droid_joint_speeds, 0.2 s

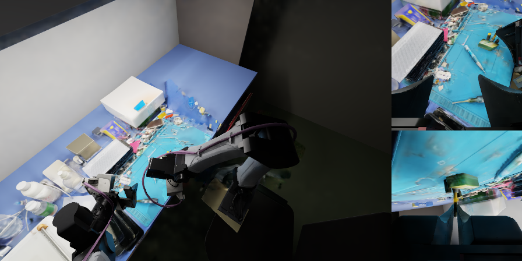R joints 31 86 40 -24 30 -106, 310 -190 54, 51 -29 -81, 70 69 19, 6. L joints -19 97 44 29 42 17, 366 5 101, 42 -85 -31, -90 -44 -1, 87. Camera 56 9 703, 30 -46 -83, -84 -54 0

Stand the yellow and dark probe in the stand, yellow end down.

[0.04, 0.18, 0.18, -0.23, 0.06, 0.01, 1.00, 0.00, 0.00, 0.00, 0.00, 0.00, 0.00, 0.00]
